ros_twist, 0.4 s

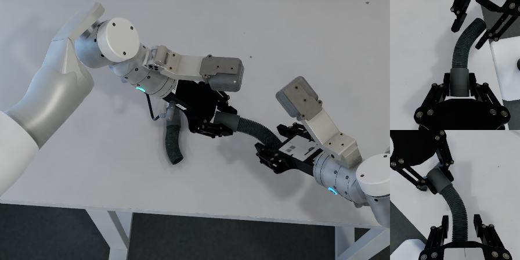R 450 -19 155, 51 49 -71, 70 -71 1, 41. L 478 56 154, -9 -70 -71, -99 13 0, 28. Camera 86 77 1062, 38 3 -93, 8 -100 0

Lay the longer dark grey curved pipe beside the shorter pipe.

right_twist: {linear: {x: -0.012, y: -0.014, z: 0.018}, angular: {x: 0.00, y: 0.00, z: 0.00}}
right_gripper: {position: 0.072}
left_twist: {linear: {x: 0.009, y: 0.032, z: -0.001}, angular: {x: 0.00, y: 0.00, z: 0.04}}
left_gripper: {position: 0.008}
